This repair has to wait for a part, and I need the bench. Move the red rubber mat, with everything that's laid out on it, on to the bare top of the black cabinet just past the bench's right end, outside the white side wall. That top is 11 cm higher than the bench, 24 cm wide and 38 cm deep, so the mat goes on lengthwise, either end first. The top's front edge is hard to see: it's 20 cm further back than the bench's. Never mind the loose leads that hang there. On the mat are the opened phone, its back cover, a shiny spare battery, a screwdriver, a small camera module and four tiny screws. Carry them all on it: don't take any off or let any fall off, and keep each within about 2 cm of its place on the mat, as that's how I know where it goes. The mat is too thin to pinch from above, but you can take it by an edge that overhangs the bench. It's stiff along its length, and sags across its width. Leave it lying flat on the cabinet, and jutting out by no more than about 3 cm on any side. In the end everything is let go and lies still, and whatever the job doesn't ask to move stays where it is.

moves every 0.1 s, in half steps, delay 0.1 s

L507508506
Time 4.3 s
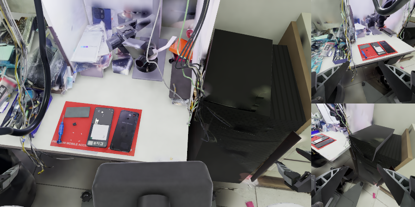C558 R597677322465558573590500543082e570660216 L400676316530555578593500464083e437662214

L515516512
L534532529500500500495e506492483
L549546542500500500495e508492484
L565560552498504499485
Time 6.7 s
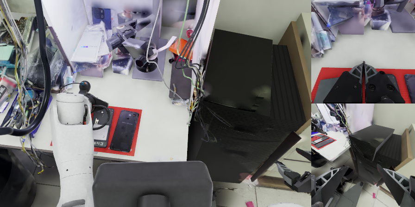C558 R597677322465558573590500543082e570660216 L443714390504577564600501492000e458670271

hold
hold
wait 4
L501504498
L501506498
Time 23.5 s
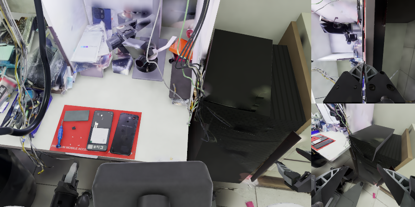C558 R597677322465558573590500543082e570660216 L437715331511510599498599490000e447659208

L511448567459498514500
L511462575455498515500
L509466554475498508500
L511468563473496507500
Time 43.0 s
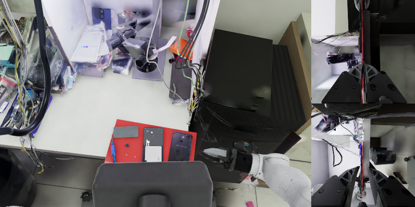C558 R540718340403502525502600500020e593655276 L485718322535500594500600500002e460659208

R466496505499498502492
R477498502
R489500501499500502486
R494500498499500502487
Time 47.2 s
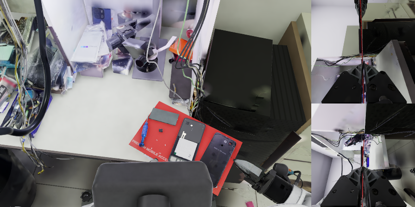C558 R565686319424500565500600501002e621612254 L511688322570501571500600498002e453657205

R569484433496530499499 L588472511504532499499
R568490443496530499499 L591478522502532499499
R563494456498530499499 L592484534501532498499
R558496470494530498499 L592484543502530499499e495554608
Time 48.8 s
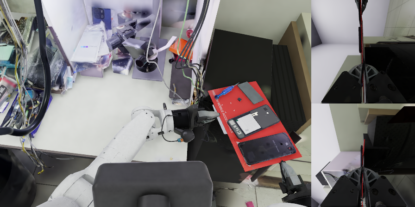C558 R597686324483502598500600498002e622607255 L559688362599500515500600500002e457664286

R497498520 L509500523
R497498512 L506498510
R496496507 L503498503e497492512
R497496505 Le496494509
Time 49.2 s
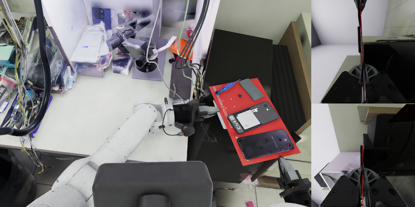C558 R597687326483502599500600498002e622608256 L560688365599500515500600500002e458660291

R497496505
R497496505
R497496505
R497496505
R497496505
R497496505 L501498498500502500525
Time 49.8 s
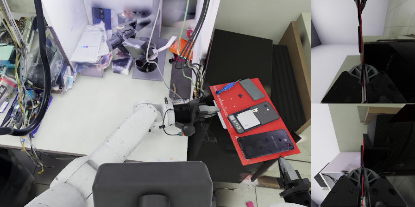C558 R597687326483502599500600498002e622608256 L560688365599500514500600500002e458660292

R497496505 L501498498500502500525
R499496504 L499500504500500500517
R502498501 L497502503
hold
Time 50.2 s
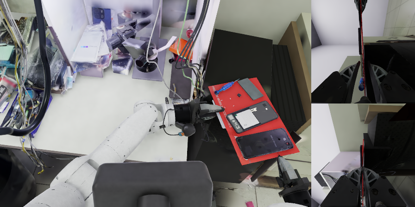C558 R597686326482501598500600498002e621608256 L560688365599500513500600500026e458660292

hold
hold
R498498499502504499499 L485500500
R494498498 L474500497
R482502497499508502499 L446498486498496499500
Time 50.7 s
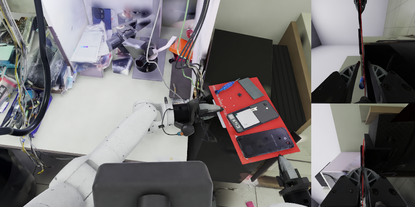C558 R596686327484500599501600500002e621609257 L558687365599500513499600501026e454661290

R474502495499512502499 L426496476498494499500
R461504500499516502498 L415494461500490500505e406530434
R455504505500520500499 L417492454500486500505e399524426
R449506514500528500498 L425492439499486502507
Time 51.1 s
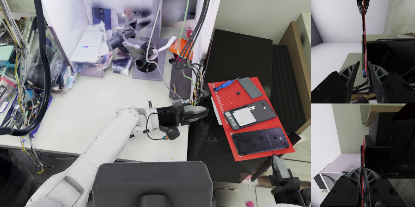C558 R591685328491499600500600501002e621612257 L543684359598500521500600501030e440666278

R443506522500536500498e485574430 L430488436498484501505
R444504533498544499498e477590422 L445486442498486499507
R453498544498550499498e469602413 L457490452498488499505
R470496550498550499498e460606415 L472492466498490499500e464494456
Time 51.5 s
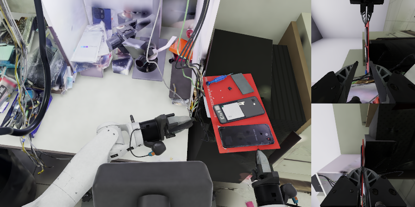C558 R579687334503498600500600502002e618623252 L531681349595500531500600500039e428668263

R485494556498544499498e454600432 L481496477500494500500e474494473
R492494554499528502498 L493500486
R487498557501518502498 L499500496
R490498562502514501499
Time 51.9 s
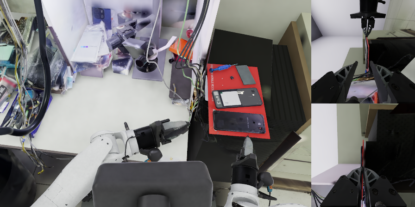C558 R576686345527499596501600501002e610640244 L529680346594500534500600500039e424668258

R493498560500512500499e460556502
R497498557500510500499e463548499
R509502552499510502499
R511508544
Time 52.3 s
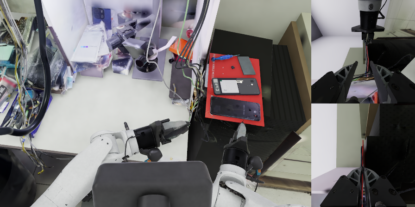C558 R575686357533500594500600500002e603649246 L529680346594500534500600500039e424668258

R509512537498504499499e480524507
R505514528e480522499
R509512521
R507508514
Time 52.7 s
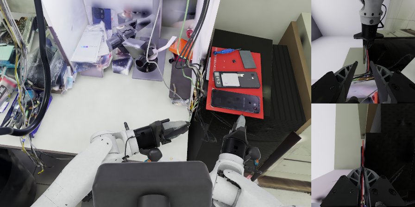C558 R577688363535500594500600500002e600653248 L529680346594500534500600500039e424668258

R504504509
R501504502
Re496504493
Re494504490
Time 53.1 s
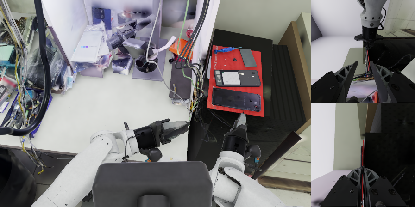C558 R578688365535500594501600500002e600653249 L529680346594500534500600500039e424668258

R501504498
R501504498
hold
hold
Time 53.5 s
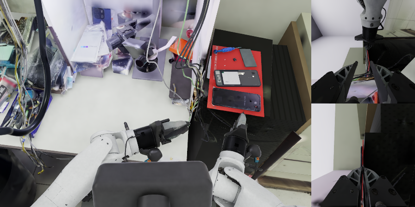C558 R578689365535500594500600500002e599654248 L529680346594500534500600500039e424668258

hold
R499504502
R500504506
R501504504498500501515
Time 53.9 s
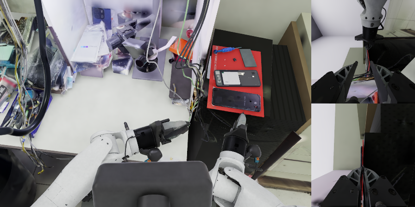C558 R578689365535500594501600500002e599654248 L529680346594500534500600500039e424668258

R499500502499500502515
R499500502500500500510
hold
hold
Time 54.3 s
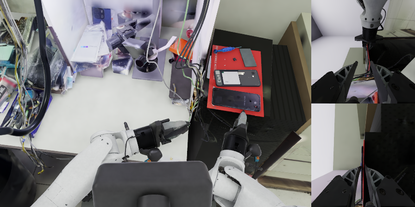C558 R578688366535500594500600500015e599654248 L529680346594500534500600500039e424668258

R500504500
R495504488500500500506
R491502477500500500506
R482498452499500502515
R474492431500500500512e486500436
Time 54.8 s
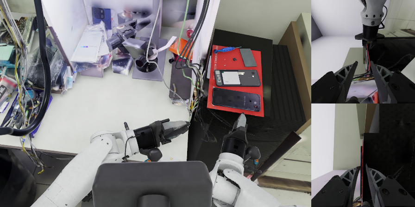C558 R576689361535500594500600500026e599654244 L529680346594500534500600500039e424668258

R475492429498500499512e483500429
R482496433498502501506
R487492455499500502505
R489494472
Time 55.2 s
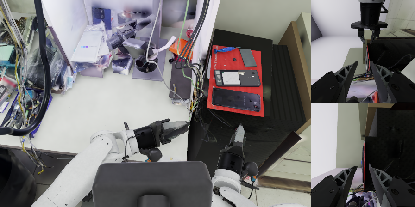C558 R571687348535501594500600499038e597653234 L529680346594500534500600500039e424668258

R497494489e489502479
R499496496e488504482
hold
hold
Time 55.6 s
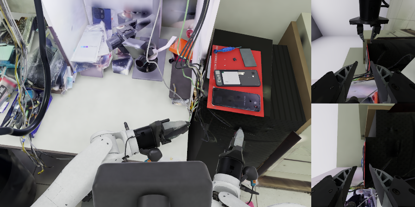C558 R571687347535501594500600499039e596653231 L529680346594500534500600500039e424668258

hold
hold
hold
hold
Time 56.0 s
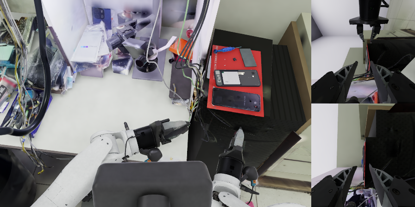C558 R571687347535501594500600499039e596653231 L529680346594500534500600500039e424668258

hold
hold
hold
hold
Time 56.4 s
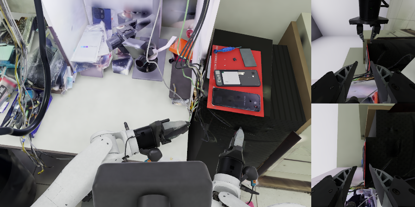C558 R571687347535501594500600499039e596653231 L529680346594500534500600500039e424668258

hold
hold
hold
hold
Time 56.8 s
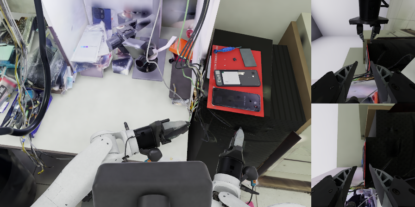C558 R571687347535501594500600499039e596653231 L529680346594500534500600500039e424668258

done
